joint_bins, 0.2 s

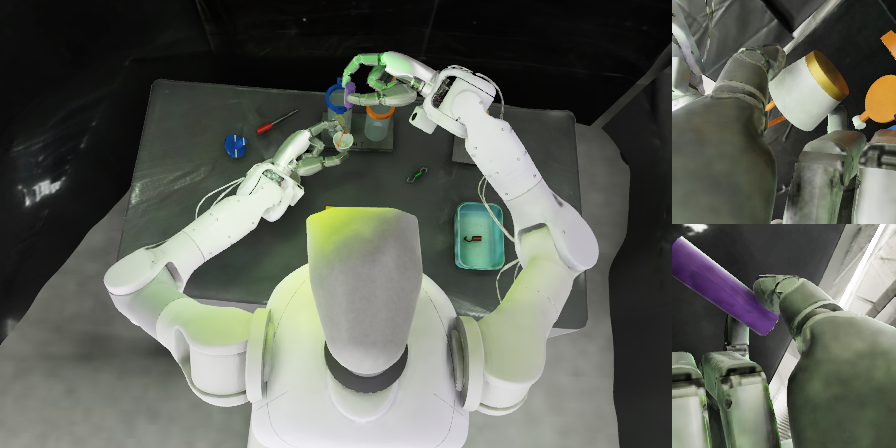R joints 70 -34 38 87 -52 24 -4, 485 36 440, -33 91 -27, -94 -34 -1, 16, tips -44 -82 196, -43 -106 196, -25 -78 96, -5 -81 91, 14 -87 81. L joints 43 -49 24 96 -63 -22 9, 488 45 203, 19 -96 -22, 98 20 -1, 51, tips -51 66 198, -51 126 199, -26 76 99, -5 79 94, 13 84 83. Camera -35 50 1285, 29 0 -96, 4 -100 1

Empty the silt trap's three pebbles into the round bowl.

128 128 128 127 128 128 128 0 128 128 128 128 128 128 128 128 128 128 128 128 128 128 128 127 123 129 130 130 129 130 162 127 126 128 127 131 128 128 128 128 128 128 128 128 128 128
